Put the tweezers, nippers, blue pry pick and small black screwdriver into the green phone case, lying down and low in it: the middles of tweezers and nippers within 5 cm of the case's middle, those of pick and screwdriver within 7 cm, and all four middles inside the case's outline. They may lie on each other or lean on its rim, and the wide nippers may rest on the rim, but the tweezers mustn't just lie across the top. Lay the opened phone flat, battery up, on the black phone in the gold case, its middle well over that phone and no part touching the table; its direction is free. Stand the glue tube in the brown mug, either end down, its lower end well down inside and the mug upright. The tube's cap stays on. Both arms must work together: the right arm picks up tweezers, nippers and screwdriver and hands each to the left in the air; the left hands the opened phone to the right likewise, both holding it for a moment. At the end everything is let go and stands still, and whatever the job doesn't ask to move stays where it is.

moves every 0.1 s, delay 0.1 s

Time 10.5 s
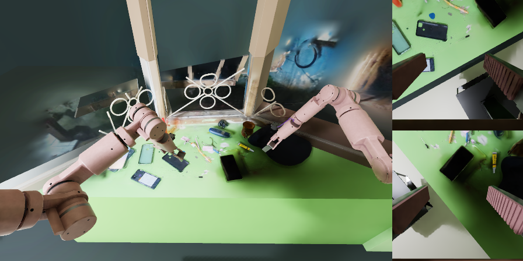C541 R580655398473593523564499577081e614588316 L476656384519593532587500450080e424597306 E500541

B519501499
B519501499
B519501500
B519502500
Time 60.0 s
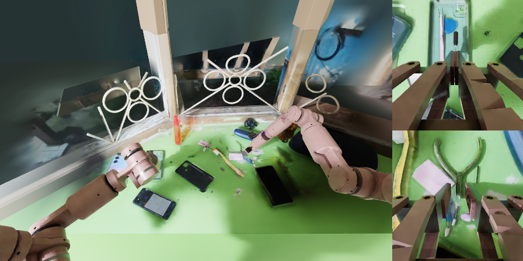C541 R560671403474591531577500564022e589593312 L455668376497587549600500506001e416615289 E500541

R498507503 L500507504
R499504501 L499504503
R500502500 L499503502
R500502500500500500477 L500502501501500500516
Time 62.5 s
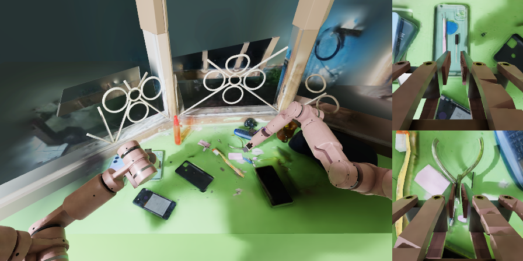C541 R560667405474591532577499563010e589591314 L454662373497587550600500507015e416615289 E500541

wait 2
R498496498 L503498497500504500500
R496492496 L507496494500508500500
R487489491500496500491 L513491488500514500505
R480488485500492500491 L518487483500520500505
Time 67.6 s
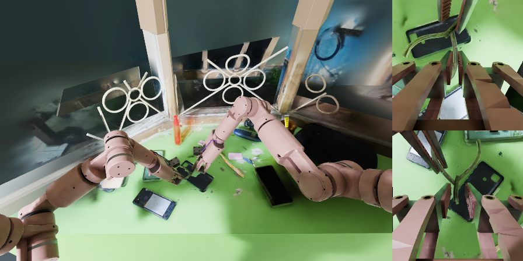C541 R498652359459591501501500600022e565586305 L488654352543587525552499415007e406612297 E500541

hold
R502497500
R504492500
R511484499500498501534 L498501502500497500493
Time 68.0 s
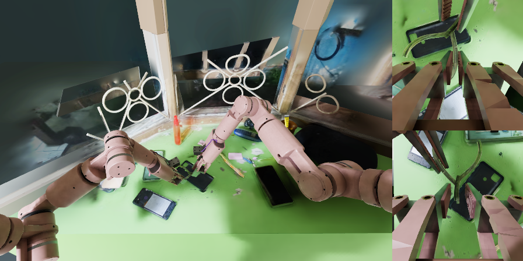C541 R498650359459591500500500600022e566586305 L488654352543587525552499415007e406612297 E500541

R518478498500496502534 L496500504500494500494
R521477498501496502540 L493501507500487500494
R522477497501495502531 L490501511500481500494
R517484498500496501520 L488501513500478500494
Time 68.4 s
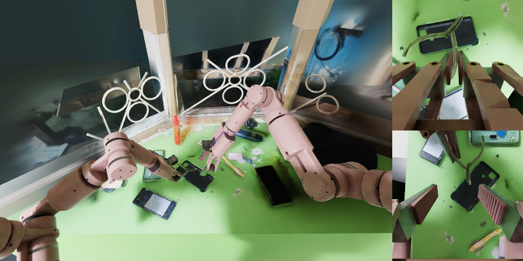C541 R506641357457590498494499600067e569588306 L485653355538587532566499425007e408613295 E500541

R512491500500498501507 L485500515500475500494
R506496500 L485501514500474501494
L486501514500473501494
L486500515500473500494
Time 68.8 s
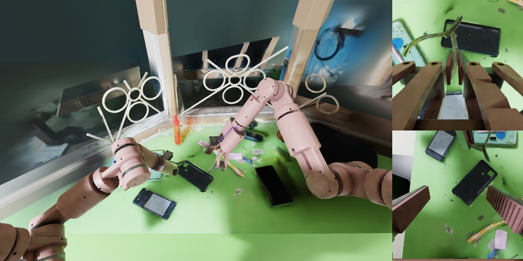C541 R510637357456590497491499600080e572589308 L478653362522587544590500456007e416613291 E500541

L485500515500474500494
L485500515500474500494
L485500515500474500494
L485499515500474500494e515482514
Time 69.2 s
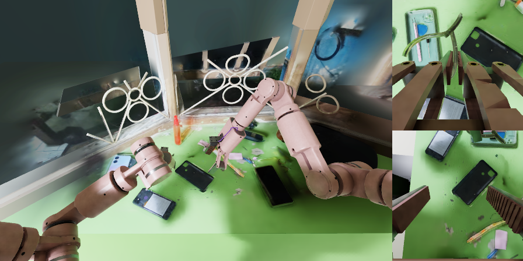C541 R510637357456590497491499600080e572589308 L472654367504587549600500492007e424611290 E500541

L485499516500473500494e513478519
L485499517501475501494
L486500516501477500494
L488505514500482500494
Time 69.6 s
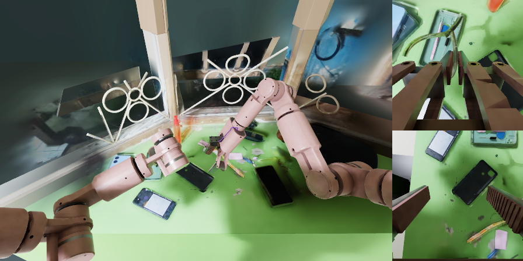C541 R510637357456590497491499600080e572589308 L465654374483587547594500533007e432602296 E500541

L490508513500487500494e503479517
L492511511500493500494e496487515
L493512510
L496510506
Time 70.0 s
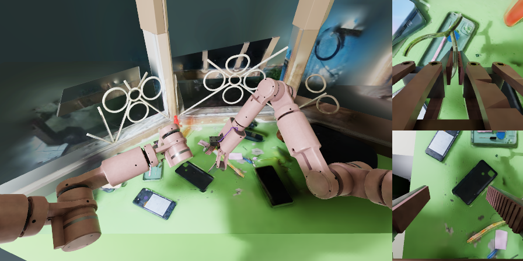C541 R510637357456590497491499600080e572589308 L460659380475587542585500552007e434594302 E500541

L497507503
L498504502
Le498497504
hold
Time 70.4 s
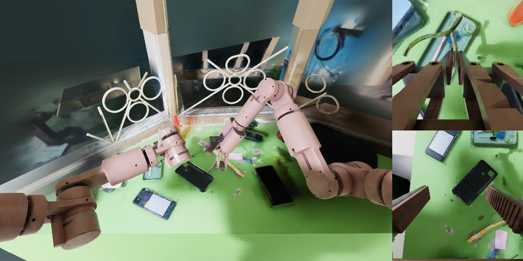C541 R510637357456590497491499600080e572589308 L459661381474587542585500552007e433594303 E500541

hold
hold
hold
L500502501
L499503502
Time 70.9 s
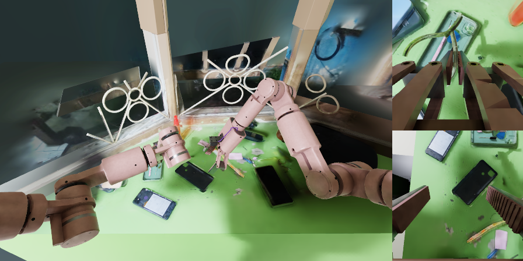C541 R510637357456590497491499600080e572589308 L459662381474587542585500552007e432593304 E500541

L498506503
L496509505
L495510506
L496511506e497494508
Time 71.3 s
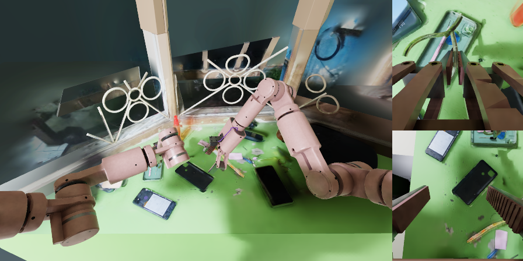C541 R510637357456590497491499600080e572589308 L458664383474587542585500552007e432593305 E500541

L496510505e497493508
L496507505500499501494
L498505503
L499503502
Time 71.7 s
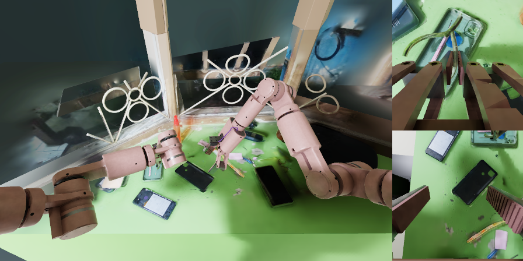C541 R510637357456590497491499600080e572589308 L456668385473587542585500553007e431591307 E500541

L500502501500500500514
L500501500500500500513
L500500500500500500510
hold
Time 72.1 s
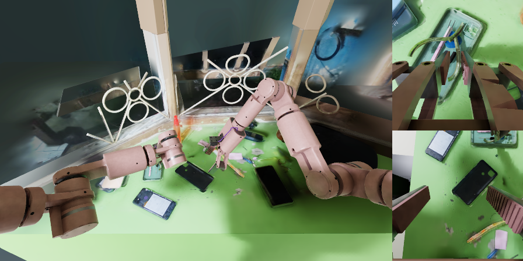C541 R510637357456590497491499600080e572589308 L456669386473587542585501553017e432590307 E500541

hold
hold
hold
hold
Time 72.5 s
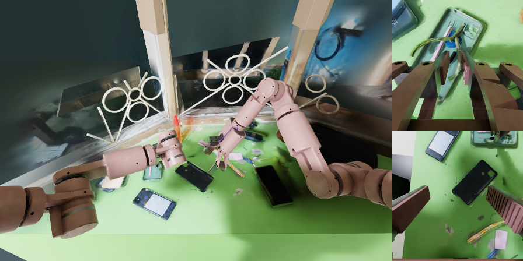C541 R510637357456590497491499600080e572589308 L456669386473587542585501553018e432590307 E500541

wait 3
L501497498
L502493496
L504488493500502500500
L505483490500503500500
L504486488500509500507
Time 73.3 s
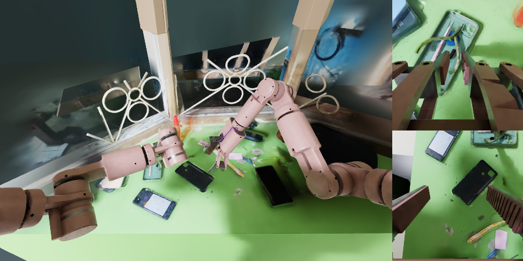C541 R510637357456590497491499600080e572589308 L458664383474587542586500552018e430593306 E500541

L503490487499516501507
L499497485498521501510e466525497
L497500485498526501507e459525497
L494503484498528502510
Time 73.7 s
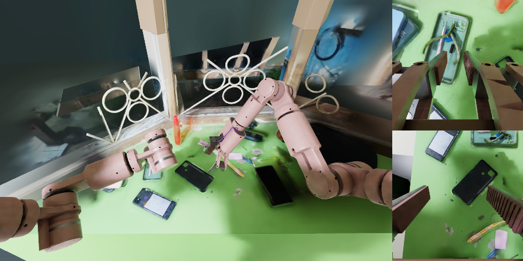C541 R510637357456590497491499600080e572589308 L459659378486587547597502526027e419601304 E500541

L495503484498528502507
L495502485498528502510
L495502485498528502507
L495502485498527502510
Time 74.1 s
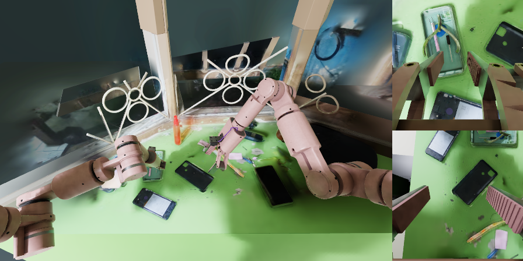C541 R510637357456590497491499600080e572589308 L458659371505589546598505481038e402607303 E500541

L495502485498527502507
L495501485498528502510
L495501486498528502507
L494501486498528502510
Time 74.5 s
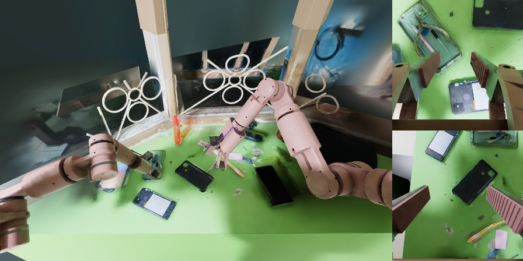C541 R510637357456590497491499600080e572589308 L457660364521590537579506440049e386606304 E500541

L494500486499527501507
L495500486499527501510e477488504
L495501486498528502508
L495500486498527502511
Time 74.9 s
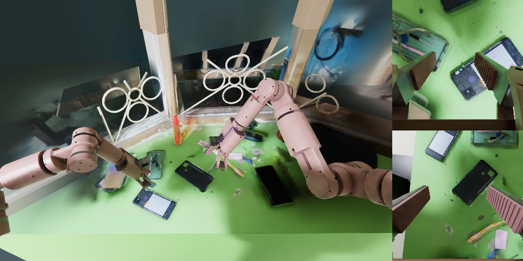C541 R510637357456590497491499600080e572589308 L455660356533592522545505411060e374600307 E500541

L495500487498527502507
L495500487498528502510
L495499486498528502507
L496500486498527502510
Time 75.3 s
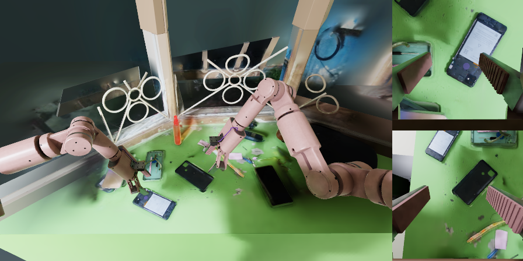C541 R510637357456590497491499600080e572589308 L454660349536593503501503400071e371592311 E500541

L497500487499526502507
L499504489499522501506
L501508491499517501500
L503513493499510501500
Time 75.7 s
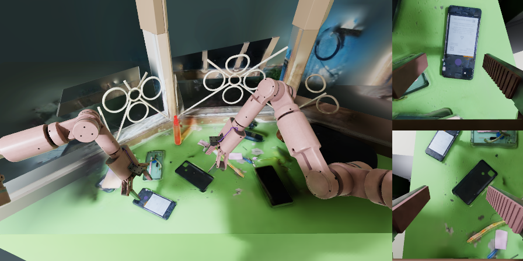C541 R510637357456590497491499600080e572589308 L452661344533594488465501406079e373587315 E500541

L505516495499504500500
L504513496
L503509498
L501505499
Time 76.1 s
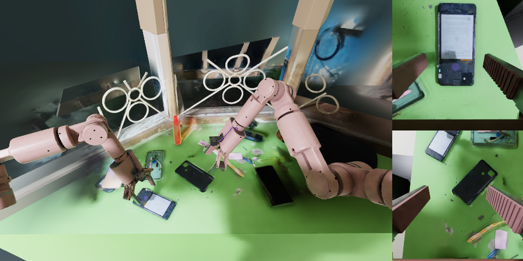C541 R510637357456590497491499600080e572589308 L454666342531594485458500409079e376588316 E500541

L500501500
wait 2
L500503499
L501505499
L503509498
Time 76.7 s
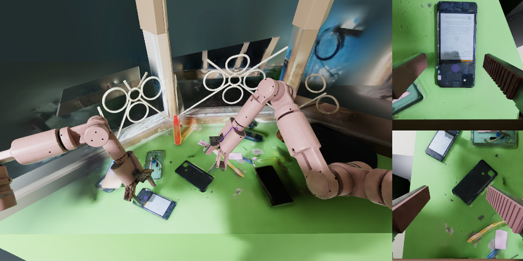C541 R510637357456590497491499600080e572589308 L455667342531594485458500409079e377589315 E500541

L504512497
L503513497
L503513497
L503510498
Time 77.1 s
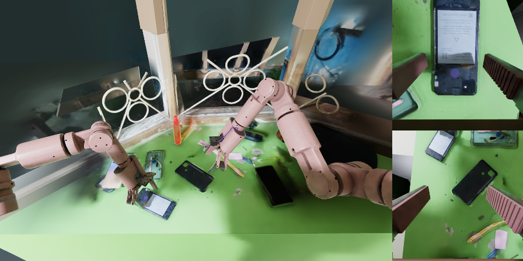C541 R510637357456590497491499600080e572589308 L456672341531594485458500409079e378591314 E500541

L503507498
L502505499
L501503500
L500501500500500500460
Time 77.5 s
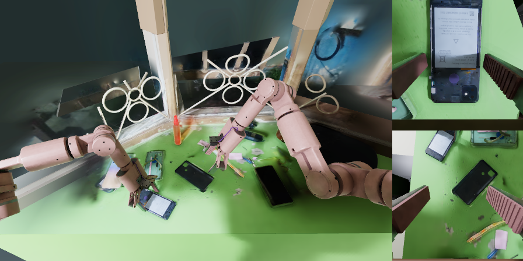C541 R510637357456590497491499600080e572589308 L457675340531594485458500409079e379593314 E500541

L500501500500500500460e501505497
L500501501501500500460e501505497
L500500500500500500460
L499501499500500500460
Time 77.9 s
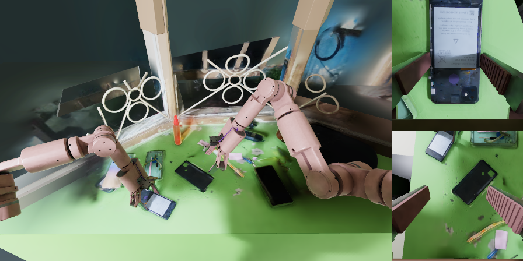C541 R510637357456590497491499600080e572589308 L457675341532594486458500409071e380594313 E500541

hold
hold
hold
hold
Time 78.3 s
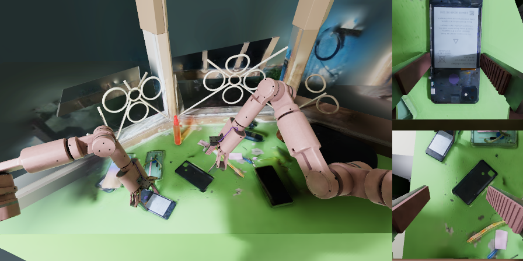C541 R510637357456590497491499600080e572589307 L457675341532594486458500409071e379594313 E500541

R496503499 L500498500
R492506497 L500496500
R490507496 L500490501
R489507496 L501484501
R492505497 L507480503500497500490
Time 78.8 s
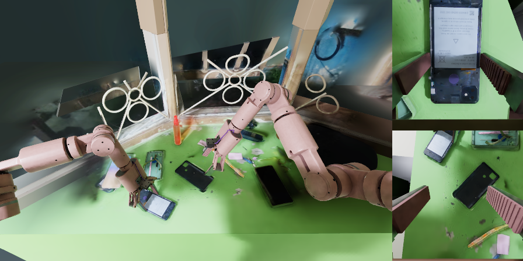C541 R507639356456590496491499600080e571589307 L457673340531594485458499409071e380593314 E500541

R496502498 L512477507500493500490
R499501499 L523477511500489500490
L531479514501486500490
L537482517501483500490
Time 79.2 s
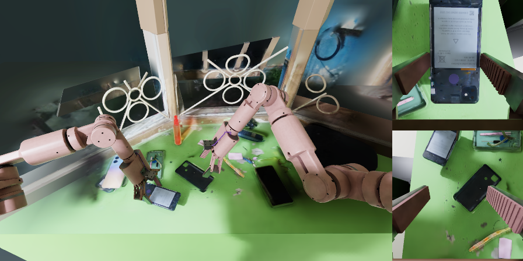C541 R505640355456590496491500600080e570589306 L464663343532594489471499404071e384590316 E500541

R499501500 L540484518500481500490
R498504500 L540484516500483499490
R497507499 L538485515501485499490
R496510499 L531488511501489500490
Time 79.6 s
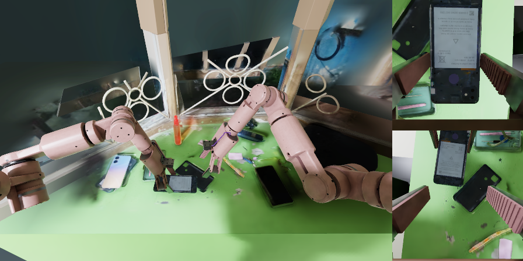C541 R505641355456590496491500600080e570589306 L480656351534594498499499400071e397588319 E500541

R495511499 L525490507500493500490e526496499
R496508499 L515493504500497500490
R497505500 L509496501
R499503500 L504498501
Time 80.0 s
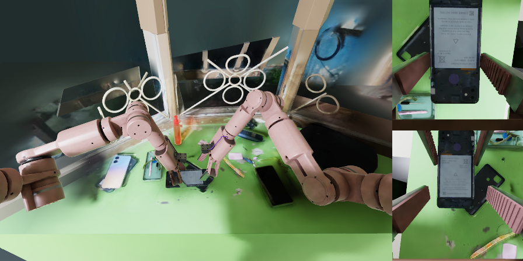C541 R503645355456590496491500600080e569590305 L489653353533594502508499400071e407586319 E500541

hold
hold
hold
R498503500
R497506499
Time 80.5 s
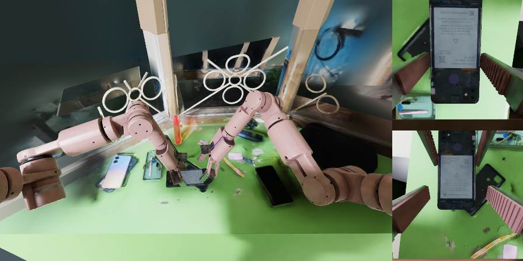C541 R503645355456590496491500600080e569590304 L490653353533594502508499400071e407586319 E500541

R496510497
R495514497
R494514498
R494514498
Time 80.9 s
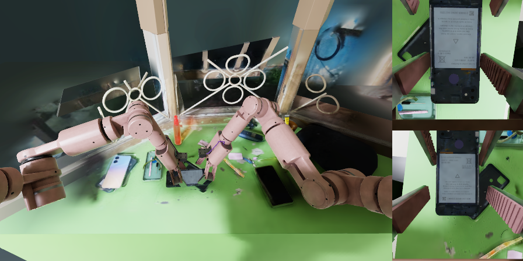C541 R501650354456590497491500600080e568591303 L490653353533594502508499400071e407586319 E500541

R496510499
R497506499
R498503500500500500460
R500501500500500500460
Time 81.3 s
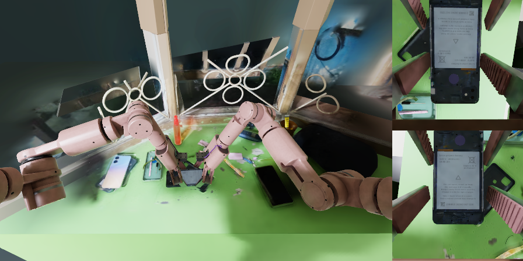C541 R499653354456590496491500600075e568591303 L490653353533594502508499400071e407586319 E500541

R500500500500500500460
R500501500500500500460
R500500500500500500460
hold
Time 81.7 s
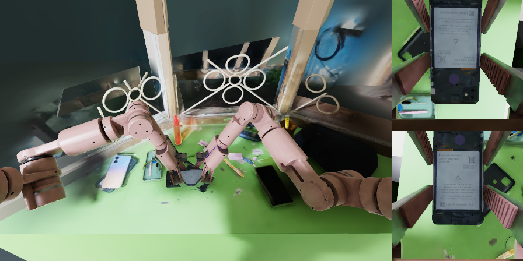C541 R499653354456590496491500600071e568591303 L490653353533594502508499400071e407585319 E500541

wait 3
L500501500500499500514
L500501500500499500511
L500500500500500500509
hold
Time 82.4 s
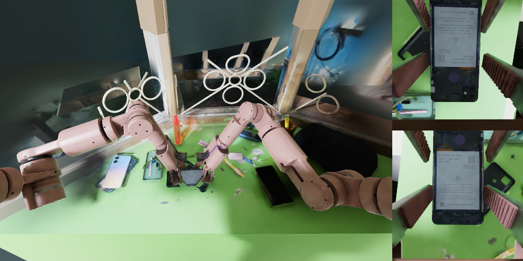C541 R499654354456590497491499600071e568591303 L490653354533594502509499400077e407586319 E500541

hold
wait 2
L499497500
L497494500
R502501500500501500490 L494488498
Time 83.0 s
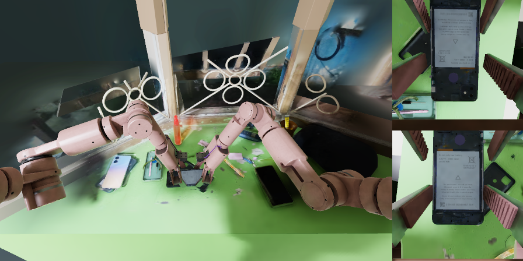C541 R499654354456590497491499600071e568592302 L490652353533594502508499400080e407585319 E500541

R503501500500502500490 L492484496
R513502500500507500490 L487485490
R522503500500511500490 L482486484
R533506499500517500490 L478490478
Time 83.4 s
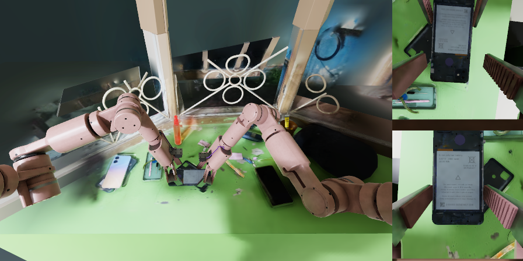C541 R501653354456590499497499600071e569595301 L486645351534594503509500400080e403584320 E500541

R541507499500521500490 L476493473
R545509499500522500490 L476495472
R547508499500524500490 L477496473
R548508499500524499490 L482497480
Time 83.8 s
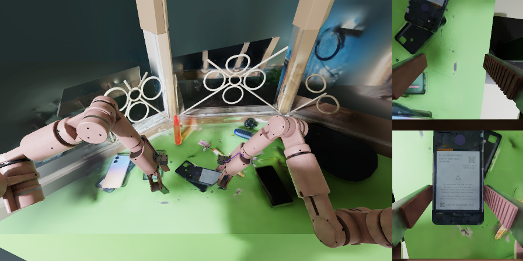C541 R518655354457590512526500597071e576608290 L476641340534594503509499400080e393588319 E500541

R547508499500523499490 L487498486
R547507498500523500490 L493499492
R547507498500523500490 L497500497
R548508499500524500490
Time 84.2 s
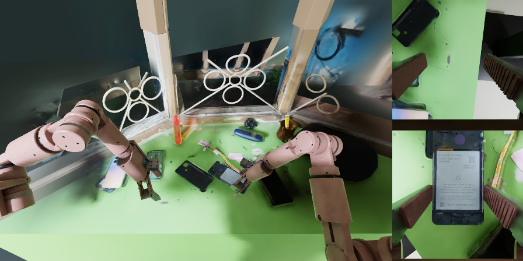C541 R541658354466590528563500578071e582618278 L470639334534594502509500400080e387590317 E500541

R547507499500524500490
R547507498500523500490
R547507498500523500490
R546508498500523500490
